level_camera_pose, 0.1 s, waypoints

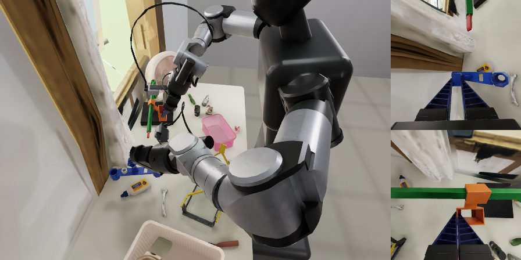R -139 664 743, -50 87 -4, -10 -1 99, 4. L -199 612 453, -67 60 44, 69 72 7, 22. Camera 828, 1 71 70, 100 -1 0
R465666436450587496490499599004 L450653363433560544569572507022

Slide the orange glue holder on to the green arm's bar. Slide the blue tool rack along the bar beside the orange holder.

R465666444449586498494499600000 L455653371433559545568573508000
